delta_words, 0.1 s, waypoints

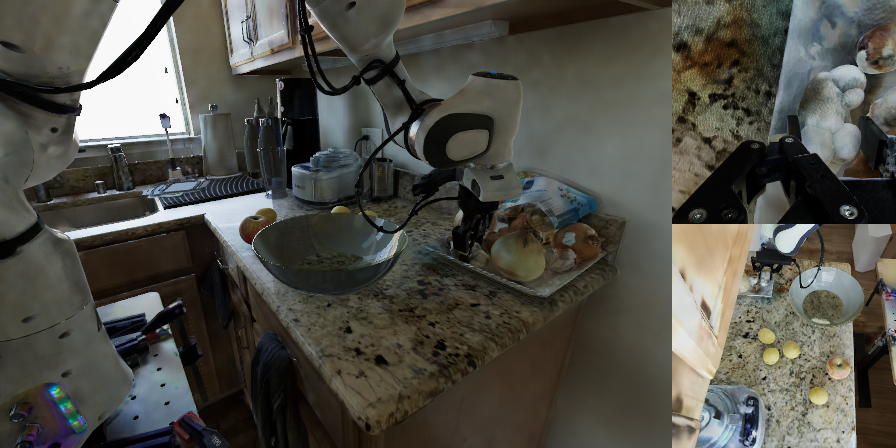R 273 310 620, 8 97 23, 70 -22 68, 47. Camera 348, -1 36 93, 100 3 0

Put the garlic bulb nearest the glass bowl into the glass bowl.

R left 1 down 2 near 1 tipaway 0 close 40
